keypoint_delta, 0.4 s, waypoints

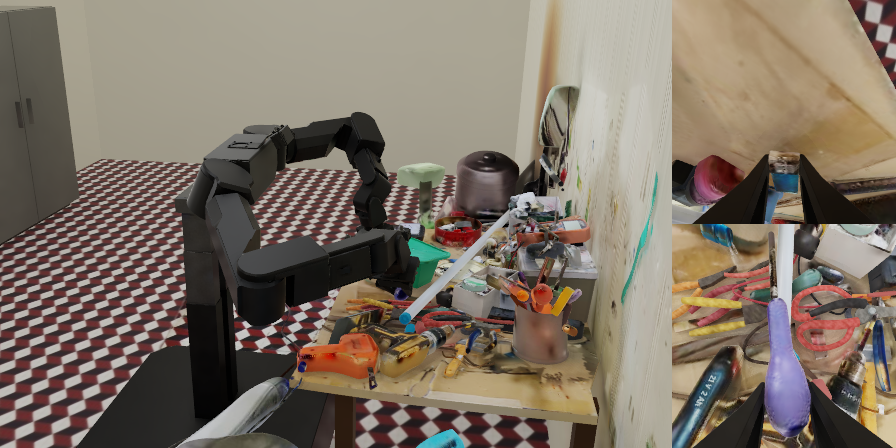R 148 692 1459, 28 85 45, 91 -8 -40, 34. L 133 795 1926, 26 96 8, -57 8 82, 23. Base. Camera 818, 0 34 94, 100 0 0

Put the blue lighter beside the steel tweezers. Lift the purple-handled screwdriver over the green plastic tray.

R497493542525500485464506513 L498506500495500509507498491 B500500500
